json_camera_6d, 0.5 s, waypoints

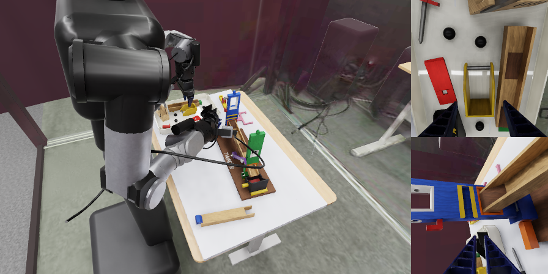R 64 -67 1027, 52 -30 80, -2 93 36, 12. L -93 -174 1195, -6 71 70, -41 -66 63, 57. Camera 821, 0 -69 -72
{"right": {"position": [0.064, -0.067, 1.027], "rotation": [0.853, 0.206, -0.480, -0.021, 0.932, 0.362], "gripper": 0.012}, "left": {"position": [-0.093, -0.174, 1.195], "rotation": [-0.910, 0.250, -0.331, -0.410, -0.657, 0.632], "gripper": 0.057}}

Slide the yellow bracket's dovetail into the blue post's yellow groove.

{"right": {"position": [0.064, -0.067, 1.027], "rotation": [0.853, 0.204, -0.480, -0.021, 0.932, 0.361], "gripper": 0.012}, "left": {"position": [-0.095, -0.157, 1.212], "rotation": [-0.910, 0.249, -0.332, -0.411, -0.656, 0.633], "gripper": 0.058}}
